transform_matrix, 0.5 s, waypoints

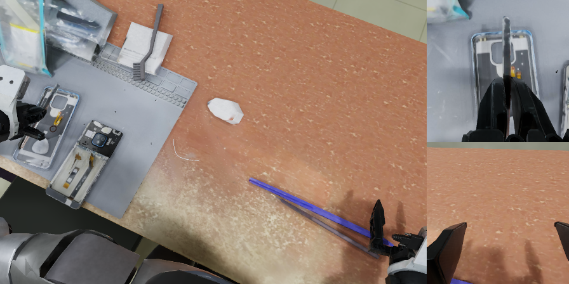R 297 -205 89, 90 27 -35, 27 -96 -4, 81. L 152 455 51, 57 6 -82, 13 -99 1, 6. Camera 65 27 731, 27 15 -95, 49 -87 0
right matrix: 0.352 0.272 0.896 0.297 0.057 -0.961 0.270 -0.205 0.934 -0.044 -0.353 0.089; gripper: 0.081
left matrix: 0.814 0.131 0.566 0.152 0.115 -0.991 0.064 0.455 0.569 0.013 -0.822 0.051; gripper: 0.006

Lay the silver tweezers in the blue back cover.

left matrix: 0.826 0.156 0.542 0.138 0.137 -0.988 0.076 0.462 0.547 0.011 -0.837 0.028; gripper: 0.000
